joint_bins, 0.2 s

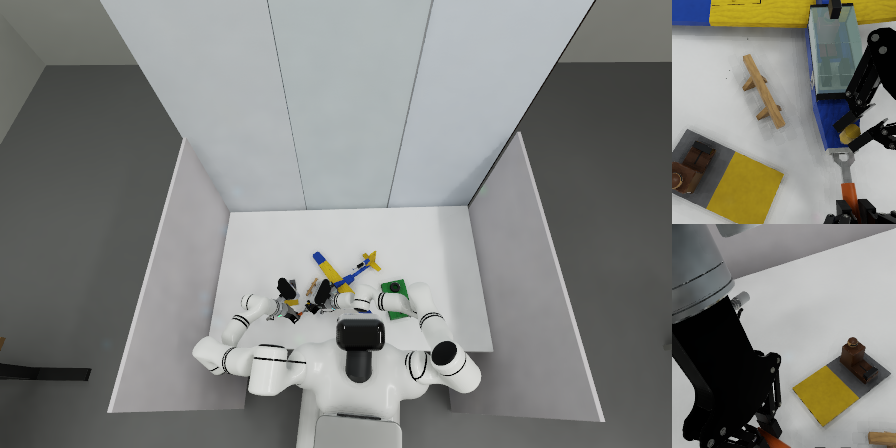R joints 59 120 -158 -57 52 20 14, 283 179 85, 15 62 -77, 91 -38 -13, 12. L joints -10 -85 121 86 114 57 -145, 241 231 60, 6 -32 -94, -78 -60 15, 12. Camera -90 41 1522, 46 2 -89, 0 -100 -2

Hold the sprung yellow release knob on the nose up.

128 128 128 128 128 128 128 0 128 128 128 128 128 128 128 27
